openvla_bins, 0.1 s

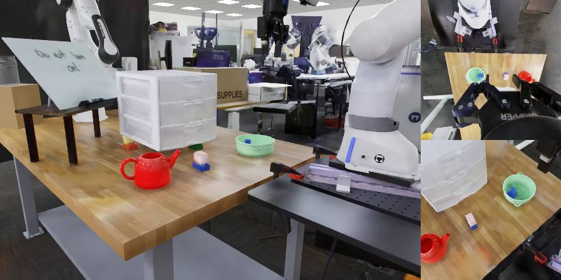R 189 -268 931, -6 99 16, -69 8 -72, 66. Camera 367, 0 -96 -27

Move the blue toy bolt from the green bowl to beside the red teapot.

125 142 144 130 111 123 123
